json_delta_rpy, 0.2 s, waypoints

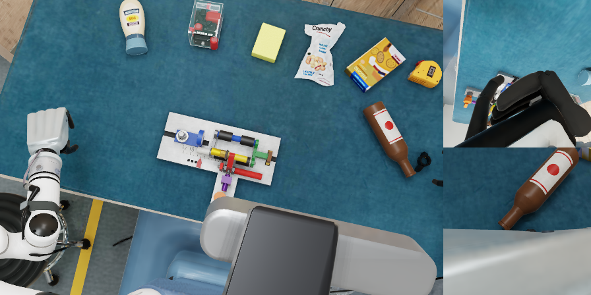R 453 -503 107, 12 51 -85, 98 -22 1, 69, tips -32 61 139, -36 143 137, -30 80 72, -46 83 67, -64 89 60. L 335 389 168, 19 -38 -90, 90 44 0, 40, tips 35 73 136, 39 129 134, 32 81 71, 49 85 65, 65 90 57. Camera 194 1 1125, 19 4 -98, 20 -98 0

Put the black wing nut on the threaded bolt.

{"right": {"position": {"x": 13.1, "y": -8.4, "z": -18.6}, "rotation": {"roll": -0.5, "pitch": 0.5, "yaw": -1.0}, "grip": 0.78, "thumb": {"thumb_x": 0.0, "thumb_y": 0.4, "thumb_z": -0.1}, "index": {"index_x": 0.0, "index_y": -0.5, "index_z": 0.0}}, "left": {"position": {"x": 0.1, "y": -0.1, "z": -0.1}, "rotation": {"roll": 0.1, "pitch": 0.0, "yaw": 0.0}, "grip": 0.48, "thumb": {"thumb_x": 0.0, "thumb_y": 0.1, "thumb_z": 0.0}, "index": {"index_x": 0.0, "index_y": -0.2, "index_z": 0.0}, "ring": {"ring_x": 0.0, "ring_y": 0.0, "ring_z": -0.1}}}
